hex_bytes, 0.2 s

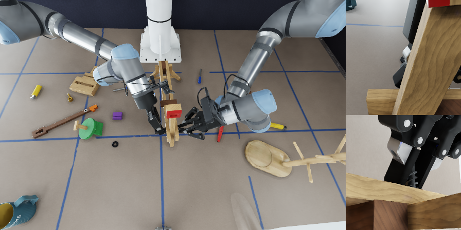R -21 552 183, 39 66 -63, 6 -71 -70, 19. L 61 557 194, -79 60 -10, -12 0 99, 20. Camera 703, 4 91 41, 100 -5 0

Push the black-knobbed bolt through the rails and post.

800800800800800800FF2800800800800800800C5A
